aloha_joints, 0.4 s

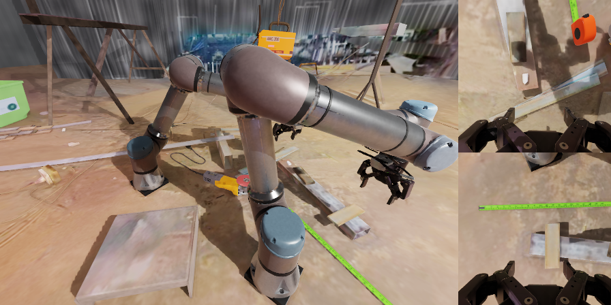R joints 45 -102 123 -110 -90 -20, 360 -534 192, 0 0 -100, 41 91 0, 87. L joints 35 -57 70 -98 -75 -105, 559 -92 186, 17 21 -96, -77 64 1, 88. Camera -363 -475 670, 66 55 -51, 64 -77 0
[0.604, -1.003, 1.226, -1.713, -1.314, -1.841, 1.00, 0.783, -1.784, 2.139, -1.918, -1.572, -0.355, 0.99]

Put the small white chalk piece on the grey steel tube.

done
